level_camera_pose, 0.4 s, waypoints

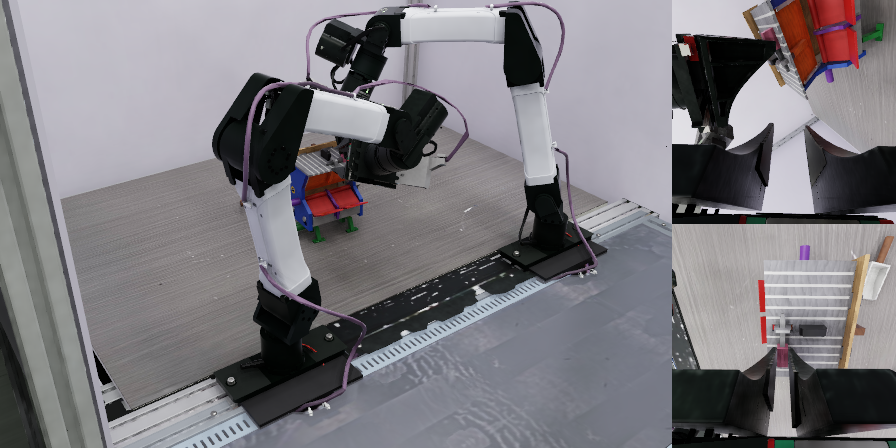R 19 565 1252, -42 87 -26, -52 1 85, 12. L 12 535 1151, -34 48 81, -14 82 -55, 35. Camera 745, 0 50 86, 100 0 0
R505641563458587474448501585012 L503634538466548581486582445035

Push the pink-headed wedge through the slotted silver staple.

R505641563458587473448501586027
